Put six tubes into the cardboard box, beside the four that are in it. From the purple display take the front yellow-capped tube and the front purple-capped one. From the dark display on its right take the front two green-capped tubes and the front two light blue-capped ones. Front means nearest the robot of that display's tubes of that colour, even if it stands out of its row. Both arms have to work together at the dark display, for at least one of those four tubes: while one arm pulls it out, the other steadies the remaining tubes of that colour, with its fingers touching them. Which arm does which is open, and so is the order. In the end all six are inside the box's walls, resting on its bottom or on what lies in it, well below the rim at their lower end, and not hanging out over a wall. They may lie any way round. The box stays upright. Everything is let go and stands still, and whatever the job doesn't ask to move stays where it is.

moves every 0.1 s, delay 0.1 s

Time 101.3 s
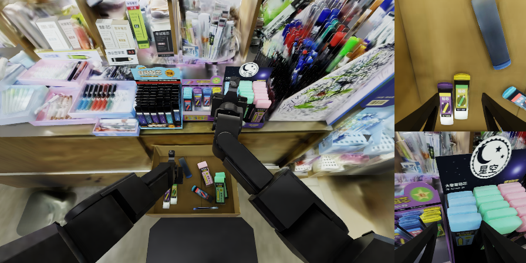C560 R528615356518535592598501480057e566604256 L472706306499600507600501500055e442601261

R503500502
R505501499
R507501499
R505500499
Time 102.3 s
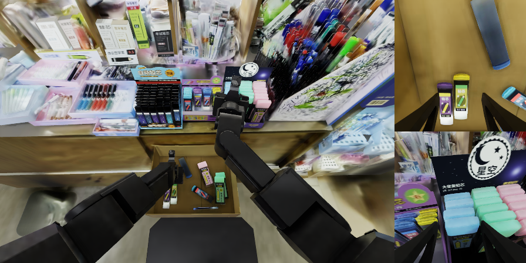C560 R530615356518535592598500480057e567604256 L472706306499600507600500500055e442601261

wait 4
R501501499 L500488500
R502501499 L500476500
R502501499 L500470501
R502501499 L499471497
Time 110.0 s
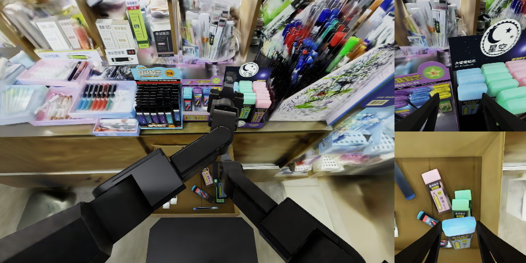C560 R526685310499596527600501500045e570607242 L525613357518535592598502481055e455597272

R502518501 L505505499
R502518501497501499500 L503507499e502498504
R501514500 L504506499e501497505
R502511501 L503503502
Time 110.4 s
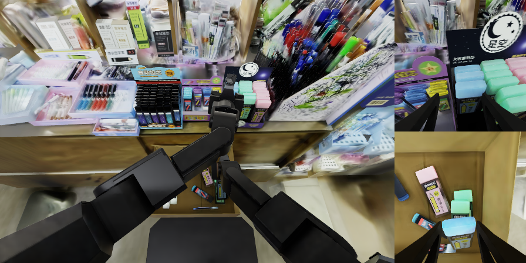C560 R526691310500597525600500500045e567607246 L527615357519535592598501480055e456596272

R502510499 L500503503
R502507499 L500504501
R501504499500500500514 L502502503
R501503499500500500508 L504501504
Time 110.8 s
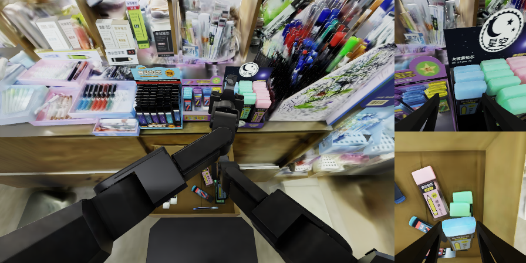C560 R527693310500597525600500500049e566607247 L526616358518535592598502480055e456596274

R501502498 L506499504
L509498502e506495508
L508498501e505496506
L505497501
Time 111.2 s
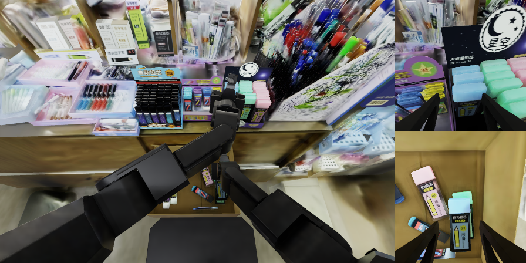C560 R527693310500597525600500500053e566607247 L528616359518535592598501480055e457595275

L503500499
L503500498
L503500498
L503500498
L502500499
L501501498
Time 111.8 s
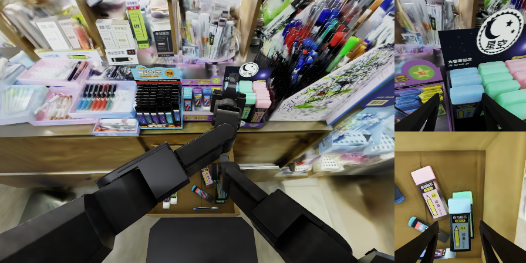C560 R527693310500597525600500500053e566607247 L528616359518535592598501480055e457594276

L501501499
hold
hold
hold
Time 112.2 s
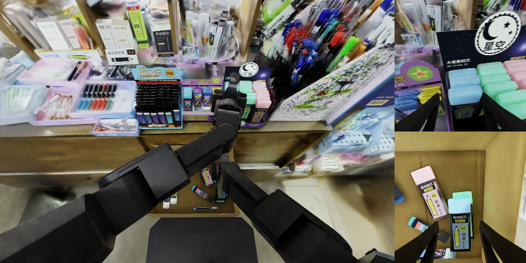C560 R527693310500597525600500500053e566607247 L529616359519535592598501480055e458594276

L500501498
L501501497
L502500499
L502500502
L504501502
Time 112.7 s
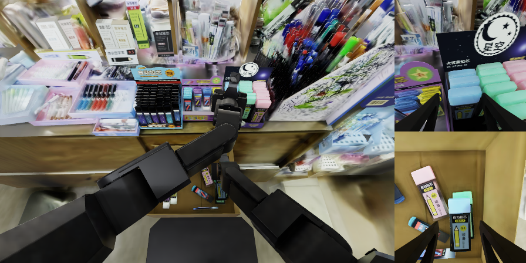C560 R527693310500597525600500500053e566607247 L529615359519535592598501480055e458594276

L504502500
L503502499
Le500497504
Le499497504
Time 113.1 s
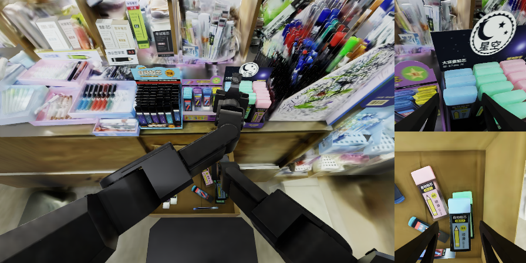C560 R527693310500597525600500500053e566607247 L530616359518535592598500481055e459594276

hold
L497499503
L497498503
L498499503
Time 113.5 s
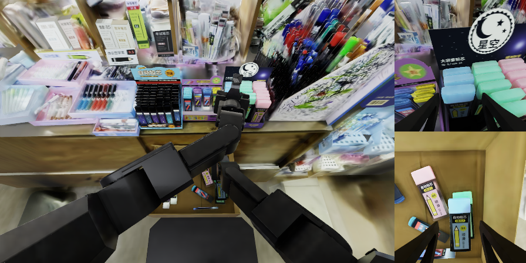C560 R527693310500597525600500500053e566607247 L531616359519535592598500480055e459594276

L499500501
L498502500
L498502500
L498502501
L498502501
L498501500
L498501500
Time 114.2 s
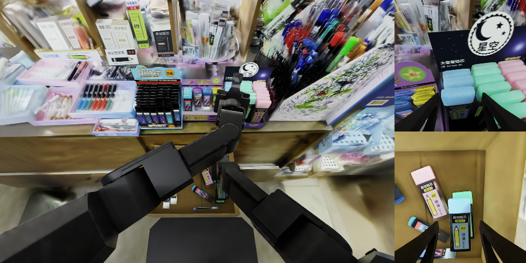C560 R527693310500597525600500500053e566607247 L531616359519535592598500480055e459594277

hold
hold
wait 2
R500495498 L501499502
R500491497 L501499504
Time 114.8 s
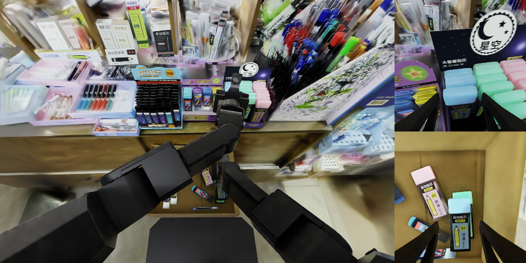C560 R527693310500597523600500499053e566607246 L530616359519535592598501480055e459593277

R498487497 L501499504500499500495
R500486497 L500499504501499500495
R504486498 L501500502500500500491
R505487497 L501501502500500500491
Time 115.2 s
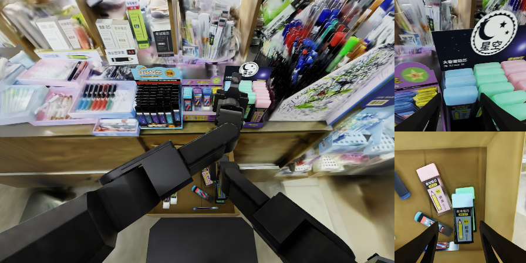C560 R526689308499597523600501498053e567607244 L530616360518535592598501480048e459593277

R504487497 L502499502500500499491
R504487496502498499500 L501500501500499500491e500495507
R505486497503498499500 L500497501500499500495e499494508
R505487497503498500500 L502493500501501501495
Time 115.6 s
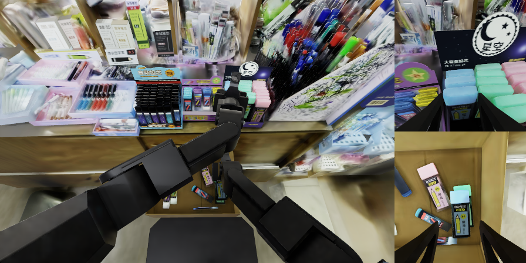C560 R527684307499597524600501498053e570607241 L531615360518535592598500481045e459592279

R505487496 L500482499500500500495
R506487496 L500471499501501500506
R507487497503498499500 L502457501504501498500
R508488498503498499500 L502455500503501498500
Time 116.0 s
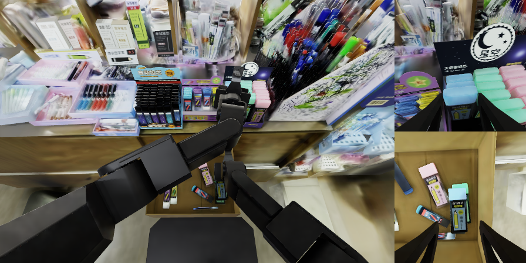C560 R529680306499597526600502498053e573607238 L530608361517537591598501481045e458590282

R509489497503499499500 L500465485
R509489498503499499500 L496473473502501498500
R508488497503498499500 L495488462498502499500
R510488498503498499500 L494494460496502499500
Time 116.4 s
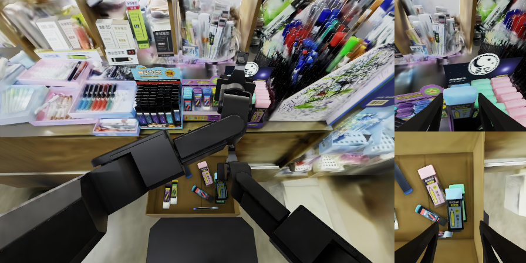C560 R532677305499596528600501498053e577607236 L529597354517537591598502481045e455588284

R510489497503499500500 L493501458495501499500
R510489497 L491505457494501500500
R510489497503499499500 L490508458493501500500
R511488499503499499500 L487507460493500499500
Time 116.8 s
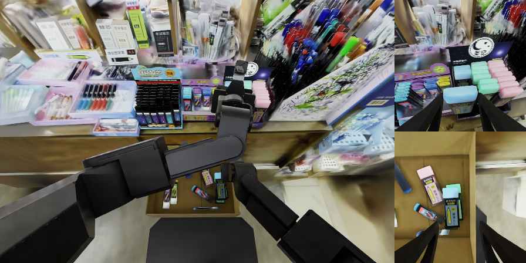C560 R535673304499595530600501499053e580606234 L524598340514545588598503483045e450589283

R511489498503499499500 L485510461493500499500
R511489498503499500500 L484511461493500499500
R511489498503499500500 L481516464492499499500e484517474
R512488499503500499500 L481518467491499499500e484520469
